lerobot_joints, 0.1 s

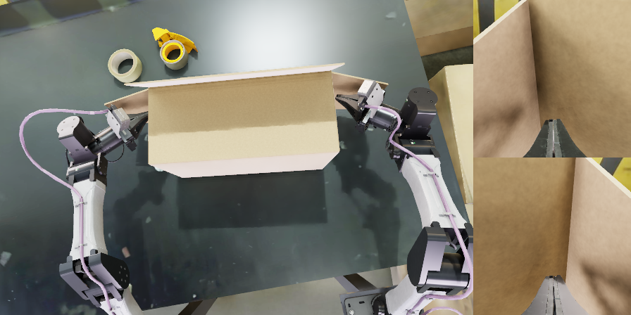R joints -13 119 84 11 -58 -21, 550 -292 209, 66 72 -22, 73 -68 -1, 0. L joints 5 141 124 -12 65 27, 616 213 211, 45 -87 -22, -89 -46 1, 0. Camera 295 -74 1042, 19 8 -98, -18 -98 -12
{"right_j1.pos": -13.1, "right_j2.pos": 119.0, "right_j3.pos": 83.9, "right_j4.pos": 10.6, "right_j5.pos": -58.2, "right_j6.pos": -20.6, "right_grip.pos": 0, "left_j1.pos": 5.4, "left_j2.pos": 141.5, "left_j3.pos": 123.6, "left_j4.pos": -12.4, "left_j5.pos": 64.7, "left_j6.pos": 27.3, "left_grip.pos": 0}

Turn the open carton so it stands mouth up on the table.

{"right_j1.pos": -12.9, "right_j2.pos": 119.4, "right_j3.pos": 85.3, "right_j4.pos": 10.2, "right_j5.pos": -59.6, "right_j6.pos": -20.6, "right_grip.pos": 0, "left_j1.pos": 5.4, "left_j2.pos": 142.2, "left_j3.pos": 124.9, "left_j4.pos": -12.2, "left_j5.pos": 66.5, "left_j6.pos": 26.8, "left_grip.pos": 0}
